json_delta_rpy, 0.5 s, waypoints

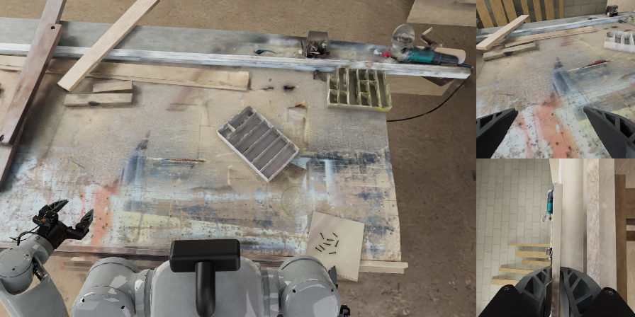R 82 -379 4, 94 -33 0, 0 0 -100, 7. L 258 412 177, 77 -28 -57, -36 -93 -3, 79. Camera -27 -46 1275, 37 -2 -93, -2 -100 2

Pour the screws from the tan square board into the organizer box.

{"right": {"position": {"x": 2.5, "y": -1.3, "z": 29.4}, "rotation": {"roll": -0.4, "pitch": -0.1, "yaw": 1.1}, "grip": 0.00}}
